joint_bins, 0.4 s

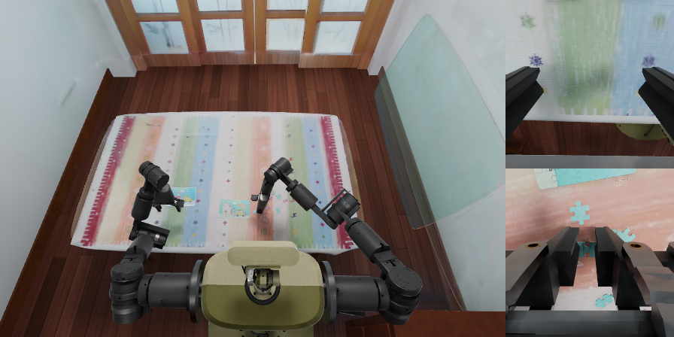R joints -31 108 44 -48 35 95 -32, 435 8 43, 3 12 -99, 98 -19 1, 14. L joints -125 -78 111 -111 -35 140 -38, 392 428 113, -7 0 -100, 1 -100 -1, 78. Camera -114 6 1331, 52 3 -86, 2 -100 -2

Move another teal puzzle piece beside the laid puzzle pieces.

124 139 113 126 133 127 126 43 128 128 128 128 128 128 128 255
